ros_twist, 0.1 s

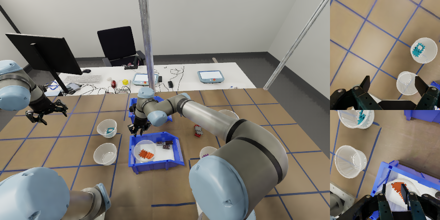R 409 72 194, -12 27 -96, 39 -87 -29, 34. L 425 472 348, 4 2 -100, 52 -85 0, 90. Camera -48 -67 901, 67 -4 -74, -6 -100 0

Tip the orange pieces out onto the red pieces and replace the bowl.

right_twist: {linear: {x: -0.120, y: -0.229, z: -0.025}, angular: {x: -0.01, y: 0.00, z: -0.67}}
right_gripper: {position: 0.034}
left_twist: {linear: {x: 0.000, y: 0.000, z: 0.000}, angular: {x: 0.00, y: 0.00, z: 0.00}}
left_gripper: {position: 0.090}
